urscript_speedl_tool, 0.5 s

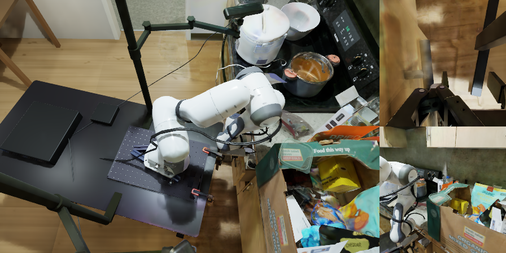R 228 1286 479, -1 94 -34, -99 2 10, 54. Camera 1513, 0 88 48, 100 0 0

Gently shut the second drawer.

speedl(in_tool([-0.009, -0.057, 0.011, 0.18, -0.01, 0.07]), a=5)
rq_move(1)
